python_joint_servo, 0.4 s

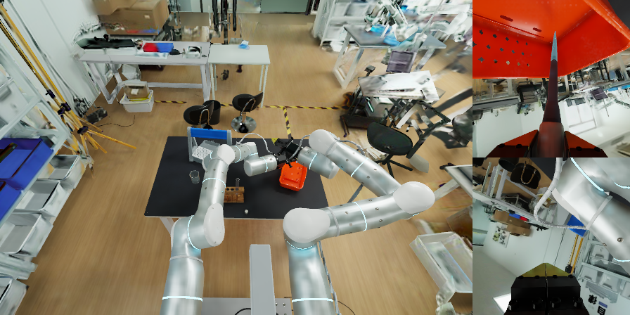R joints -103 82 10 120 143 101 37, 790 -174 368, 69 71 -14, -72 65 -24, 0. L joints 152 -6 -18 45 108 123 63, 837 -364 173, 41 -90 -16, 90 38 20, 22. Camera -80 48 1269, 63 -1 -77, 1 -100 2
right.servo_j([-1.801, 1.426, 0.167, 2.097, 2.491, 1.766, 0.643])
right.gripper.move(0.000)
left.servo_j([2.655, -0.099, -0.314, 0.786, 1.879, 2.155, 1.102])
left.gripper.move(0.022)

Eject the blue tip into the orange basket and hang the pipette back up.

right.servo_j([-1.837, 1.594, -0.084, 2.184, 2.434, 1.461, 0.535])
left.gripper.move(0.000)
